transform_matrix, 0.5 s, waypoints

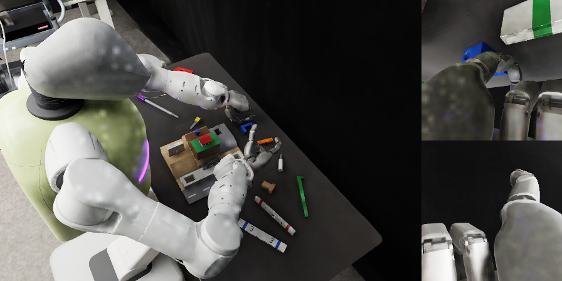R 568 -109 167, 60 79 10, -65 41 64, 95, tips -55 -39 202, -54 -149 200, -20 -74 103, 1 -77 96, 20 -84 87. L 636 71 17, 21 -25 -94, 98 1 21, 0, tips -37 89 190, -37 95 190, -20 74 102, 0 76 96, 18 82 86. Camera 68 -598 1023, 30 52 -80, 86 -50 0
right matrix: -0.465 -0.652 0.599 0.568 0.448 0.410 0.794 -0.109 -0.763 0.638 0.101 0.167; gripper: 0.095; thumb: -0.055 -0.039 0.202; index: -0.054 -0.149 0.200; middle: -0.020 -0.074 0.103; ring: 0.001 -0.077 0.096; little: 0.020 -0.084 0.087
left matrix: 0.048 0.977 0.209 0.636 0.967 0.007 -0.254 0.071 -0.250 0.214 -0.944 0.017; gripper: 0.000; thumb: -0.037 0.089 0.190; index: -0.037 0.095 0.190; middle: -0.020 0.074 0.102; ring: 0.000 0.076 0.096; little: 0.018 0.082 0.086

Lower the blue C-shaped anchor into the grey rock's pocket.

left matrix: 0.049 0.977 0.208 0.635 0.967 0.006 -0.254 0.071 -0.249 0.214 -0.945 0.009
